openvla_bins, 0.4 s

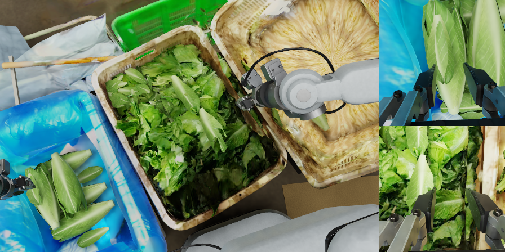R 164 -80 910, -22 0 97, 84 -50 19, 39. L -502 197 913, -2 24 97, 91 -40 12, 32. Camera 1378, 0 -30 -95

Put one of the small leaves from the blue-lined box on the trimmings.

128 128 128 128 128 128 101 128 129 128 128 128 128 80
